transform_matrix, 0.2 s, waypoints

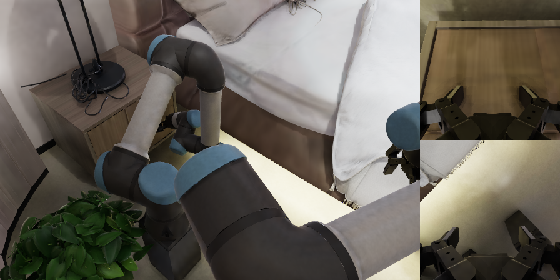R 325 -248 547, -4 3 -100, -66 -75 0, 85. L 395 718 123, 0 82 -58, -100 0 1, 79. Camera -315 -194 1186, 53 45 -72, 65 -76 0
right matrix: 0.748 -0.662 -0.039 0.325 -0.662 -0.749 0.031 -0.248 -0.050 0.002 -0.999 0.547; gripper: 0.085
left matrix: -0.005 -1.000 -0.001 0.395 -0.576 0.002 0.817 0.718 -0.817 0.005 -0.576 0.123; gripper: 0.079

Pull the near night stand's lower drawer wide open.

right matrix: 0.748 -0.662 -0.039 0.325 -0.662 -0.749 0.032 -0.248 -0.050 0.002 -0.999 0.547
left matrix: -0.005 -1.000 -0.002 0.395 -0.576 0.002 0.818 0.724 -0.818 0.006 -0.576 0.119; gripper: 0.085
